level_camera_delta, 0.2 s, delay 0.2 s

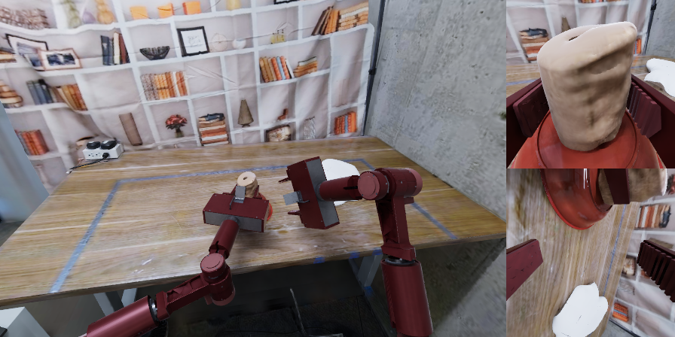R 102 420 553, -35 62 70, -27 -79 55, 85. L -17 437 614, 22 5 98, 98 -1 -22, 56. Base. Camera 524, 0 51 86, 100 0 0

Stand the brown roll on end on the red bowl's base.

R500500500500500500499 L500500500500500500496 B500500500
